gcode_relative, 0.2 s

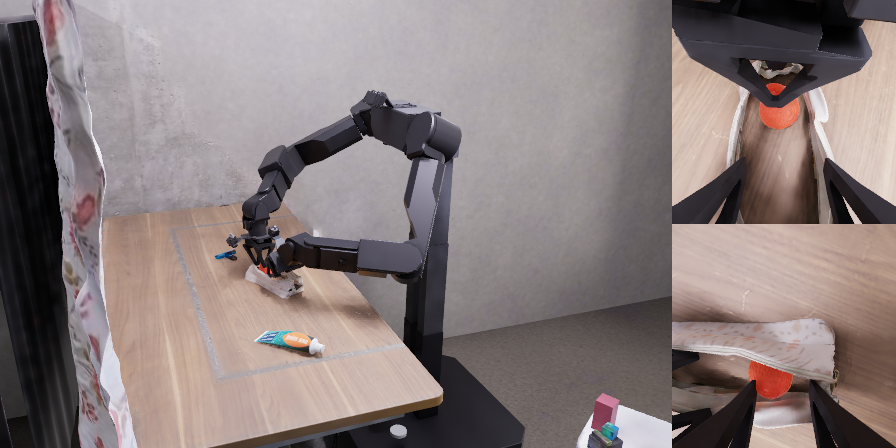R 576 -19 50, -2 16 -99, 35 -92 -16, 41. L 540 52 48, 20 -67 -72, -93 -35 6, 60. Base. Camera 947 1654 799, -33 -88 -34, -94 35 0

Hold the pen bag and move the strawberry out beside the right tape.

T1 G91 G1 X0.0 Y0.0 Z0.0 A-0.3 B0.1 C-0.2 S32.6
T2 G91 G1 X0.0 Y0.0 Z0.0 A0.0 B0.0 C0.0 S60.8
